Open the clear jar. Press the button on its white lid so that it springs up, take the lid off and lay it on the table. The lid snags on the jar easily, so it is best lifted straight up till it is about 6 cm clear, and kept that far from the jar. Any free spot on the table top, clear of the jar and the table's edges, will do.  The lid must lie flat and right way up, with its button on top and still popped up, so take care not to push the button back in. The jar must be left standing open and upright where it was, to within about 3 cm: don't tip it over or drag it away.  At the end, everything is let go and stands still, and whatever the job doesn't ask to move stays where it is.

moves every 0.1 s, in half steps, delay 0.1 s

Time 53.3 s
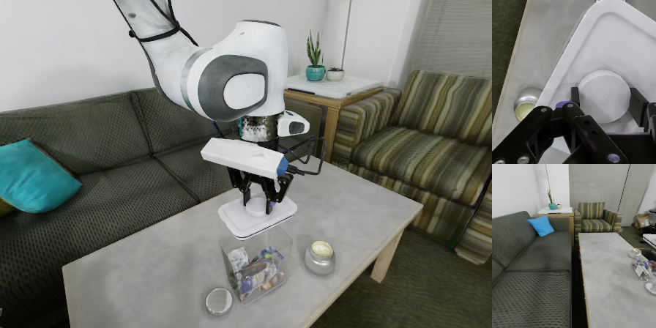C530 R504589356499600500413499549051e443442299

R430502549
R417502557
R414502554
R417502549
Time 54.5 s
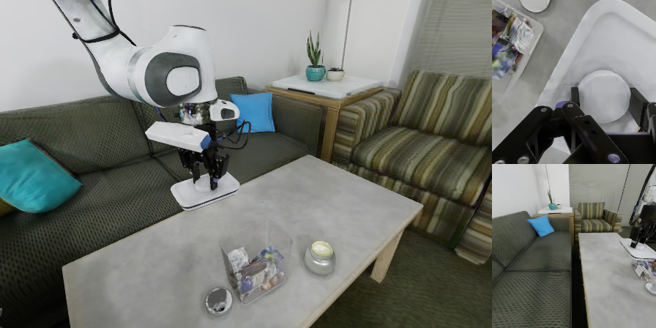C530 R470590380498600499412499548051e428443310

R461584530
R481600523501504496490
R495610519502504497490
R505614517504504495490
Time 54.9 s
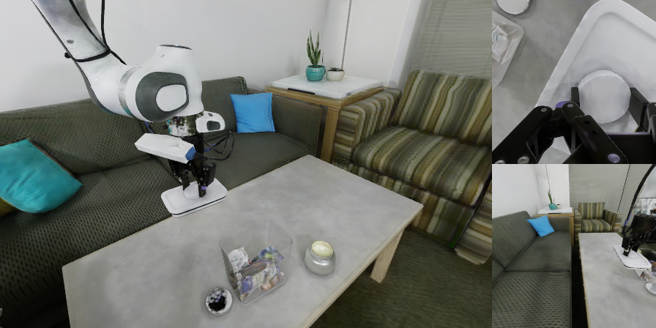C530 R463599383498600498412499548051e426449315

R510616513504504495490
R510616513
R509614515
R508614516
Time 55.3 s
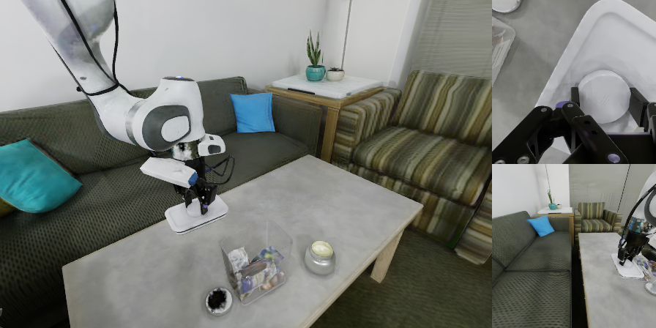C530 R463614383499600498412500548051e427461318

R508614516
R508608516
R509586515
R507576513
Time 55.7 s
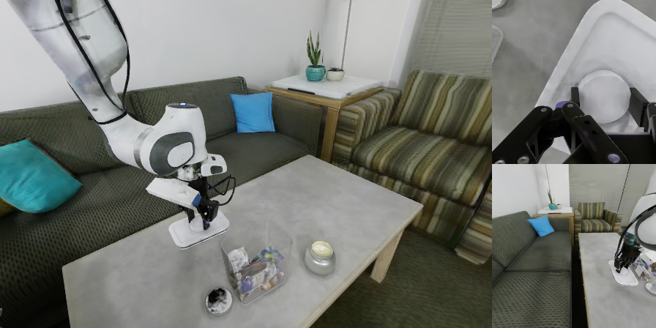C530 R463628383499600498412500548051e427474319

R507566513
R506558512
R505554509
R505548507
